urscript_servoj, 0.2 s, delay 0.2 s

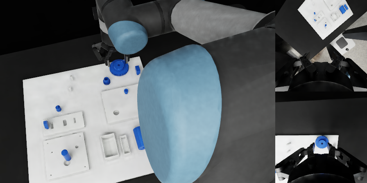R joints -178 -54 88 -124 -90 5, 670 -94 55, 0 0 -100, -5 -100 0, 48. L joints -205 -117 116 -88 -89 18, 326 249 324, 1 1 -100, -69 -73 -2, 85. Camera 149 6 757, 48 -16 -86, -30 -95 1
servoj([-3.1090, -0.9395, 1.5373, -2.1655, -1.5691, 0.0843]) # right
rq_move(111) # right
servoj([-3.5800, -2.0502, 2.0159, -1.5367, -1.5556, 0.3204]) # left
rq_move(0) # left

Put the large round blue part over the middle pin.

servoj([-3.1150, -0.9310, 1.5366, -2.1696, -1.5713, 0.0781]) # right
